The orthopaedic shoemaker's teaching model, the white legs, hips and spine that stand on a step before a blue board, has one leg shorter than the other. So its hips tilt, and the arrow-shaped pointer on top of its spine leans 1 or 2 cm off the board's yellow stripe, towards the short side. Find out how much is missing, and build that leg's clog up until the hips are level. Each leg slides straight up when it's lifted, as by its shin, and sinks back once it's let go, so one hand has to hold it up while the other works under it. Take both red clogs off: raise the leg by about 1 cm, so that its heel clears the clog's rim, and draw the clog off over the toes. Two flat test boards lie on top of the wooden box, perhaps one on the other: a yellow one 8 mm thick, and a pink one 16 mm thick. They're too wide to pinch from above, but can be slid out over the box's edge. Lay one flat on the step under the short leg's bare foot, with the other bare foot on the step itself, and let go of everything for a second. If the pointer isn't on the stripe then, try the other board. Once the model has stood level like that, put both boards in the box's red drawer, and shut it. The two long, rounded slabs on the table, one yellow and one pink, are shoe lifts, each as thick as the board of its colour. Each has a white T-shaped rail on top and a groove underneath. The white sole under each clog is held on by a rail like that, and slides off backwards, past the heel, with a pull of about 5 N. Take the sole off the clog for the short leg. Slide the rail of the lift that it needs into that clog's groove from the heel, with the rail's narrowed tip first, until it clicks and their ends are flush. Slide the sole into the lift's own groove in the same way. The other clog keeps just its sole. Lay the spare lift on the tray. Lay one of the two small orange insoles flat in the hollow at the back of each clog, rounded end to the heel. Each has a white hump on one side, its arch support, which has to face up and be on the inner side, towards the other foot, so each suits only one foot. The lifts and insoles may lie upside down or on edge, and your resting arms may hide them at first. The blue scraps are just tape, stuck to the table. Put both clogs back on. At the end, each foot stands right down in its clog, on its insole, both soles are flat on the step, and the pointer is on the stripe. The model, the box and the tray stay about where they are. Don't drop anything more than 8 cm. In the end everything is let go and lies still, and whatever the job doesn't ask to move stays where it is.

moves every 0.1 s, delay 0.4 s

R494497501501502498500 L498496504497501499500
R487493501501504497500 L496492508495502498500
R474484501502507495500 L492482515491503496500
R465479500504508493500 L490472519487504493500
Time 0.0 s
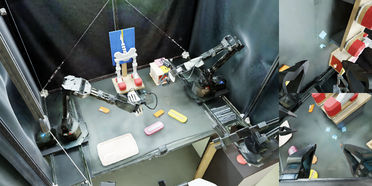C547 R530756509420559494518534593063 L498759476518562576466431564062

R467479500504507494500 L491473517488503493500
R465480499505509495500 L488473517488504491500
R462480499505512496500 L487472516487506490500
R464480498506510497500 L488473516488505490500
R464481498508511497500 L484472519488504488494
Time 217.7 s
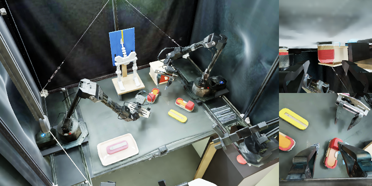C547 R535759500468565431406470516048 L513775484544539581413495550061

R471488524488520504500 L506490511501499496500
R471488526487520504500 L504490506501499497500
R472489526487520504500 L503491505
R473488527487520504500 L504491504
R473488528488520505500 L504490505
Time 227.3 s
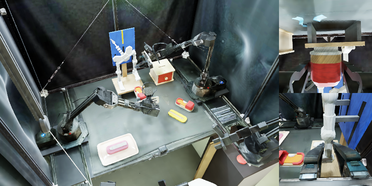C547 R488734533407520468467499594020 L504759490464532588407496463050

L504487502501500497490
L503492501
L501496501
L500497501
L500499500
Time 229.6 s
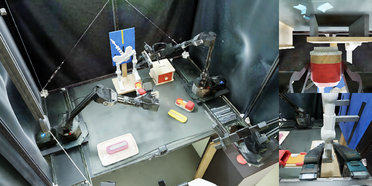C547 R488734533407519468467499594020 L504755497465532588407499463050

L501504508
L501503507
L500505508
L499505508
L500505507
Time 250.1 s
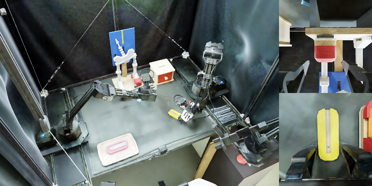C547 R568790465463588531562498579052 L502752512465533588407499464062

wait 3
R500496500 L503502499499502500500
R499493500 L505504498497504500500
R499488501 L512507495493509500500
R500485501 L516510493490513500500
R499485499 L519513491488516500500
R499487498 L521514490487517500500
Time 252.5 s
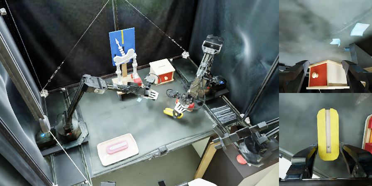C547 R559777461472596507562512577052 L520774503528575560410498544062

R471476491476505499490 L500510490500518491500
R471476491476506499490 L499505489503518490500
R472476492476506499490 L497502490505518490500
R472476493476507500490 L495497491506519492500
R479482495484506501490 L495498495504512494500
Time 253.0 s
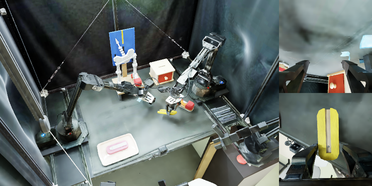C547 R548770457478594475565533568052 L521781498549576542428507569062

R487490498492505500490 L497498499504503495500
R487489497489503501490 L496498497506504493500
R480484497483504502490 L493495493509506490500
R475481498478507501490 L491492491511507487500
R476484500478508500490 L490488490513506487500
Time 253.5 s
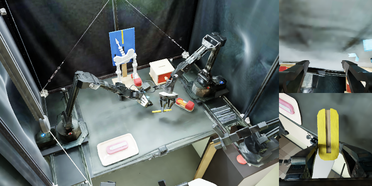C547 R539762453477584451569550552052 L520781494566568532450508586062

R477486499477507499490 L489487489515506488500
R479489500478507499490 L490487485517504490500
R479488501477507500490 L491487482518502491500
R481489501478508501490 L491486477519501491500
R480490502477508501490 L491484477519500492500
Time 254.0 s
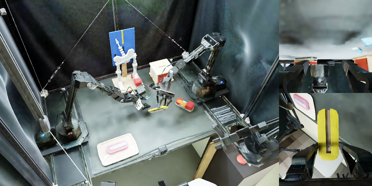C547 R532754451471567431567565535052 L516779489578553533463497593062

R482491503478508502490 L489484477519498493500
R482491505478508502490 L488483477519497493500
R483491505478508503490 L485483476520496494500
R484491506478508503490 L485482477520496494500
R485491507478509504490 L483482477520495495500
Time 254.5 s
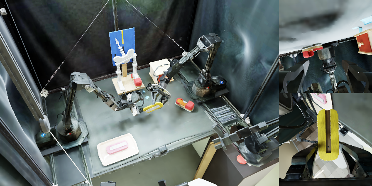C547 R524747449462539416565575506052 L512772480585532541467473590062

R486491508478509504490 L482482477521495495500
R488494509480509504490 L481484476520495496500
R491494508483508504490 L482487478518495497500
R494497506488506503490 L485495484513496499500
R496499503492504502490 L486499489511496500500
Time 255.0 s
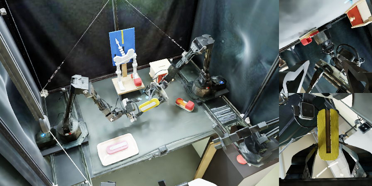C547 R518741450452508413559577475052 L507762470586509551460450577062

R498500502495502501490 L487502491510496501500
R499502502496502500490 L488502491509497501500
R500502501497502500490 L490503492507498502500
R500503500 L491506494506498502500
R500503499 L493506495505498502500
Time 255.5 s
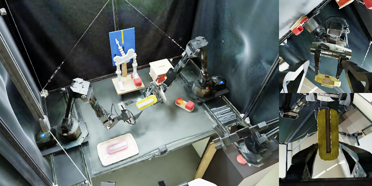C547 R514737453444488418551573454052 L502753461583490555452437561062

R500503500 L493506496505498502500
R500503500 L493506495505498502500
R501502500 L492506495505498502500
L494508496504498503500
L495509498502499503500
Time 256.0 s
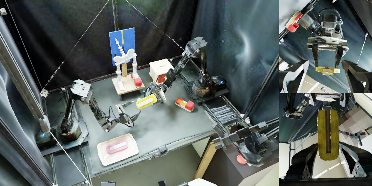C547 R514736454443485419550572451052 L499750458582484555450433555062

L496510500501499503500
L496510501501499503500
L496510501501499503500
L497509500
L498508500
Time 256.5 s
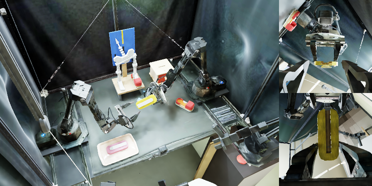C547 R514737454442485420550571451052 L498749456581481555449431551062

L498505500
L499502500
hold
hold
hold
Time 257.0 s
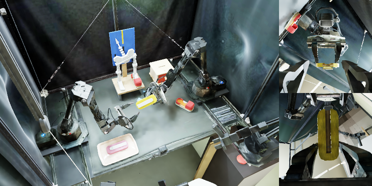C547 R514737454442485420550571451052 L497751457581482556450430550062

hold
L502499500
L504498501
L509494502
L514490502
L519485504
L520482507500499497500
L520481508500499496500
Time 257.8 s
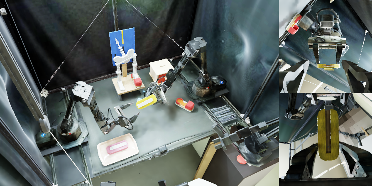C547 R514737454442485420550571451052 L497752457581484556451428550062

L519479506500499496500
R497500502 L516480504500500496500
R496500503 L513483503499501496500
R497500503 L510485502500500496500
R497501503 L508486499500501496500
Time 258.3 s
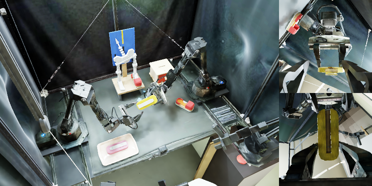C547 R515737453444485419550572452052 L504750457582485556453427549062

R497500503 L506488499500501497500
R498500502 L505489499500501497500
R498499502 L505488499500501496476
R499499502 L505488499500501496476
R497499503 L505492498500501498486
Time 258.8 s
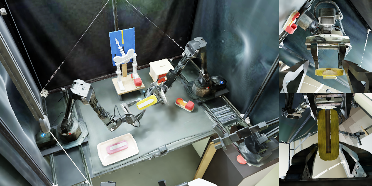C547 R515737453443485419550572452052 L506748459581484556452427549062

R497498502 L504495497500501499492
R498498502 L505494496500501498492
R497499503 L504495497500501498492
R497499503 L504495497
R497499503 L504495497
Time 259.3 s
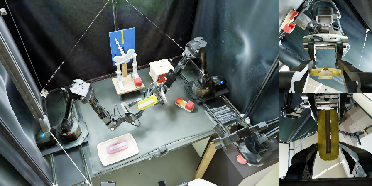C547 R515737452444486419551572452052 L506747459581483557451428549047

R496499503 L504495497
R497499503 L504495497
R497499503 L504495497
R497499503 L504495497
R496499503 L504495497
R497500502 L504495497
R497499503 L504495497
R497499503 L504495497500501498506
R497500502 L504495497
R497499503 L504495497
R497499503 L504495497
R497499503 L504495497
R497499503 L504495497500501498514
R497499503 L504495497500501499512
R498499502 L503495497500501499506
L501498498
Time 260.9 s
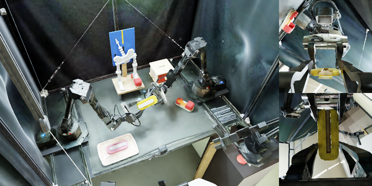C547 R515737452444485419551572452052 L506747459581483557451428549047

L501498499
hold
hold
hold
hold
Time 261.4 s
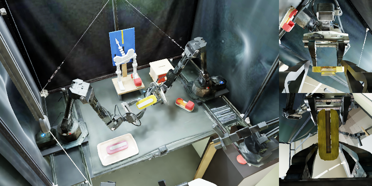C547 R514737453442485420550571451052 L507746459581482556450428549059

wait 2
L494504499
L490507496
L485512496
L482516497
L483518499
L484519501499498503500
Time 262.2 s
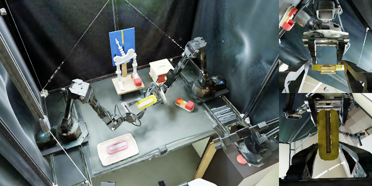C547 R514737453443485419550571451052 L507745458581481556450429549059

L487518500499498503500
R500498499 L490516501500499503500
R500499499 L490516501500499504500
L490516501500499504500
L489517500500499504500
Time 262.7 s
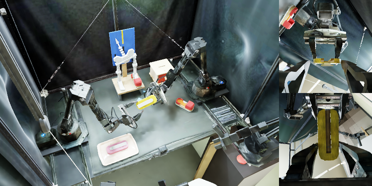C547 R514737454442486420550571451052 L503746456580479556448430549059

L489517500500499503500
L491515502500499503500
L493512503499499503500
L493511505499499503500
R501501499 L494510505500499503500
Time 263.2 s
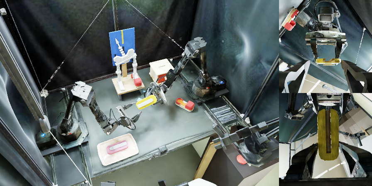C547 R514737454442485420550571451052 L500749455580480556448430549059

L495508505
L495509506500498503500
L495507506
L497505504
L498503503
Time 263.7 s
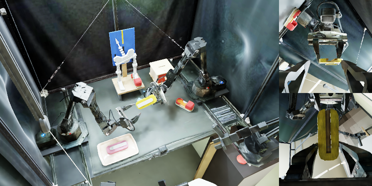C547 R514737454442485420550571451052 L499750454581480555449430549059

L499502502
L499500503
hold
hold
hold
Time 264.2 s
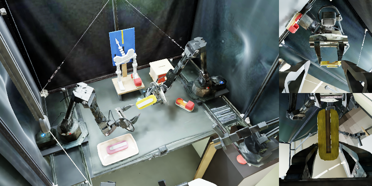C547 R514737453442485420550572451052 L498752454581482556450428549059

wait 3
L502498500
L503497501
L508493502
L513490503500501499500
L518484504
L520482504
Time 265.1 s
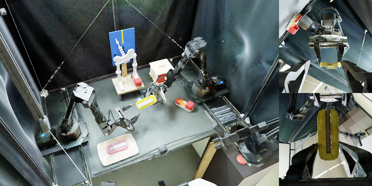C547 R514737453442485420550572451052 L498752455581483557450428549059

L520481504500501497500
L520481502500502497500
R498501502 L517481499500502497500
R498500502 L515483497500502497500
R499501502 L511485495501502497500
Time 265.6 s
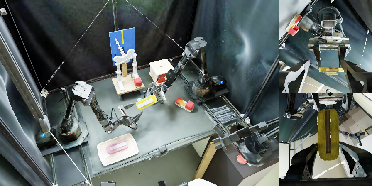C547 R514737453443485419550572452052 L503751458581485557452427549059

R498501502 L509487494501502497500
R499501502 L507488493501502496500
R499501502 L507489493501502497500
R499500502 L507489493501502497480
R499501502 L507490493501502497480
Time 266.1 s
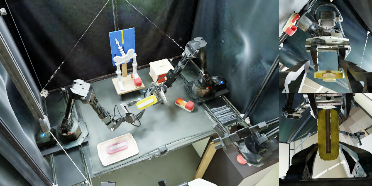C547 R514737453443485419550572452052 L506749460580485558452428549059

R498500502 L506492493501503498489
R497501503 L506495493500503499493
R497500503 L505495493500503499493
R497501503 L505495493500503498493
R497501503 L505496493
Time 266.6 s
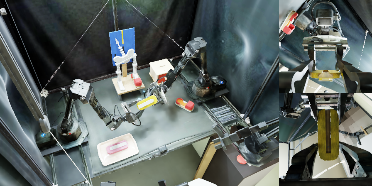C547 R515737452444485419551572452052 L506747460580484558450428549046

R497501503 L505496493
R497501503 L505496493500502499504
R497501503 L505496494500502499490
R497501503 L505496493
R497501503 L505495493501503499504
R497500503 L505496493
R497501503 L505496493
R498501503 L505496493500502499508
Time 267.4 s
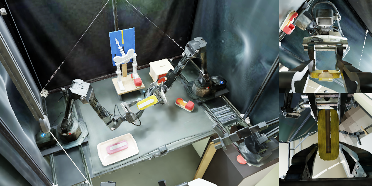C547 R515737452444485419551572452052 L507747460580484558450428549046

R497500504 L505495494
R497501503 L505495493500503498500
R497501503 L505496493
R497501503 L505496493
R497501503 L505496493501503499514
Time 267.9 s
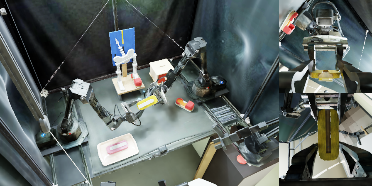C547 R515737452444485419551572452052 L507747460580484558450428549046

R497501503 L505496493501502499513
R498502503 L504496494500502499507
L502497496
L502499497
L501499497
L501499497
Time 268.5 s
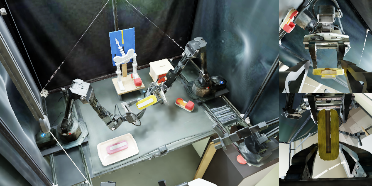C547 R514737453443485419550571451052 L507746459581483557450428549058

L501499498
L500500498
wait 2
L495503498
L490506496
L485510495
L482513495500499501500
L483516497
R501499498 L484518499500498504500
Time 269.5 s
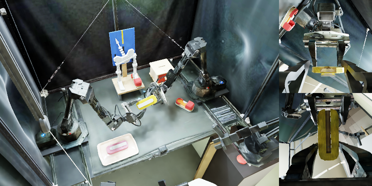C547 R514737453443485419550572451052 L508745458581482556450429550058

R502498498 L485518502500498504500
R502498497 L489517503500498504500
R502498498 L489517504500498504500
R502498498 L488517505500498504500
R502499497 L486515506500497504500
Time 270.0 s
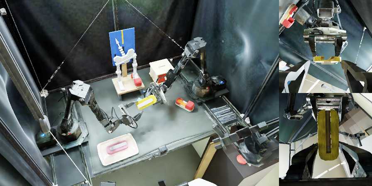C547 R514738454442486420550571451052 L503746455581479555448431550059

R503499496 L485514509500496503500
R502499496 L488513508500497503500
R502499497 L490512510501497503500
R502499498 L492510511501496503500
R502500498 L493510511500496503500
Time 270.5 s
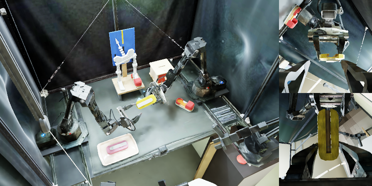C547 R513737454442485420550571451052 L501749453582480554449430551059

R501499498 L493510511500496503500
L493510510500497503500
L494507509500498502500
L496504507
L497502506
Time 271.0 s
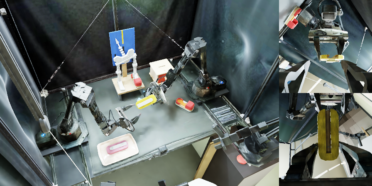C547 R514737454442485420550572451052 L500750453581480555449430550059

L498501504
hold
hold
hold
hold
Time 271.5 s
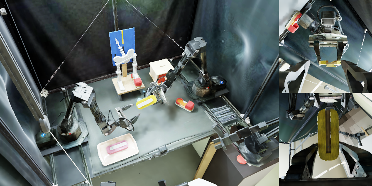C547 R514737454442485420550572451052 L498752455581482556450429549059

L502499501
L504498501
L509495503
L514492504
L518488505
L518485504
L516485503
L514485501
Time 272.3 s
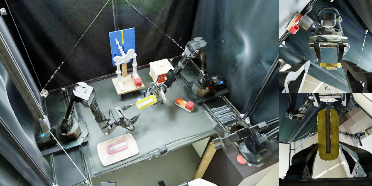C547 R514737453442485420550572451052 L499752456581483556451428549059

R498500502 L513485500500501497500
R498501502 L513484500500501497500
R498502502 L513483498501502497500
R498502502 L511484496501502497500
R498501502 L510485496501502497500
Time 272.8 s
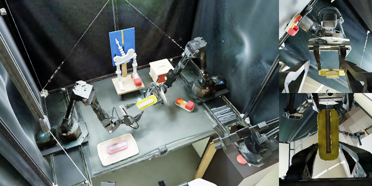C547 R515737453443485419550572452052 L504751458581485557452428549059

R498501502 L512486496500502497500
R498501502 L510486496500502497500
R498501502 L508486495501502496500
R498501502 L507487494501502497500
R498500502 L507488494501502497500
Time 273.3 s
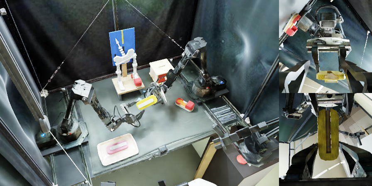C547 R515737453443485419550572452052 L506750460580485557451428549059

R499501502 L507489494501502497480
R499501502 L507488494501502497480
R498500503 L507490494500502498488
R497500503 L507493492
R497500504 L507493492
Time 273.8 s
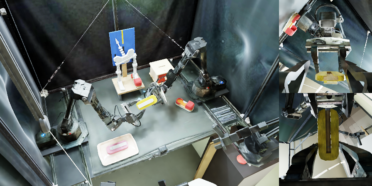C547 R515737453444485419551572452052 L507749461580484557451428549055

R496500504 L507493492501502498500
R497500504 L507493492501502498506
R496500504 L507493492500503498500
R496500504 L507493492500503498500
R497500504 L507493492
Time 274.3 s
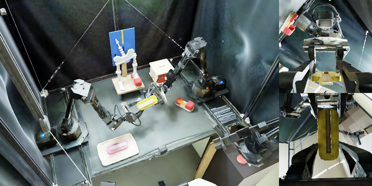C547 R515737452444485418551572452052 L507748461580484558450428549043

R497500504 L507493491501503498500
R496500504 L507493492
R496499503 L507493492
R496500504 L507493491501503499500
R497500504 L507493492
R497500504 L507494492500502498514
R497500504 L507493491500503498500
R497501503 L507493492500503498495
L504495494500502499487
L503498494500501500491
R498499502 L503499494
R498499502 L503498494
R498499503 L503499494
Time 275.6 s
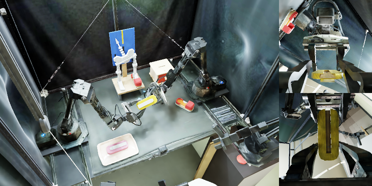C547 R515737453443485419551571452052 L508747461580483557450429549049

R498499503 L503499494500502500514
R498499502 L503498493500502499513
R499499501 L503498494500502499507
L502499496
L501499497
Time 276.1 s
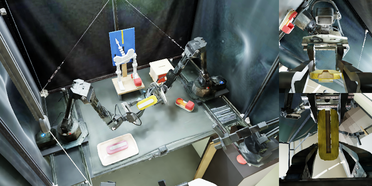C547 R515737453443486419551571452052 L508747460580483557450429549048

L501499497
L501499497
L500500498
L500500498
L501499498
hold
L495503497
L490506496
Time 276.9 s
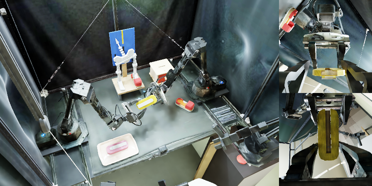C547 R514737453443485419550571451052 L508746460581482556450429549059

L484510494500499501500
L481512496
L480515498500498503500
L482516501500498504500
L484516503500497504500
L488516505500497504500
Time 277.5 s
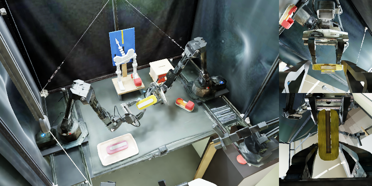C547 R514737453443485419550572451052 L506745457581479555448431550059

L488516506499497504500
L487517506499497505500
L486517506499497505500
L486515509500496504500
R502500497 L487512512500495503500
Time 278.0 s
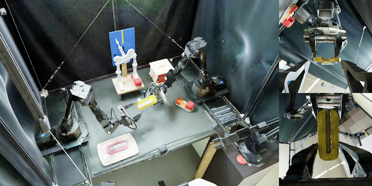C547 R514737453442486419550571451052 L502746454581478555447431550059

R502500497 L489511514500495503500
R502501497 L490510514500495504500
R502500497 L491509514500495503500
R501500497 L491510514500495503500
R501500498 L492509514500495503500
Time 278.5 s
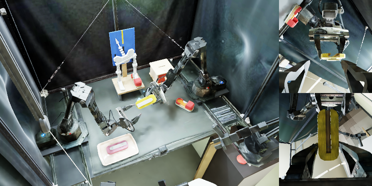C547 R513737454442485420549571450052 L500749452582480554449430551059

R501500498 L493507512500496503500
R501500498 L495504510500497502500
R501500498 L497502507
L499502503
hold
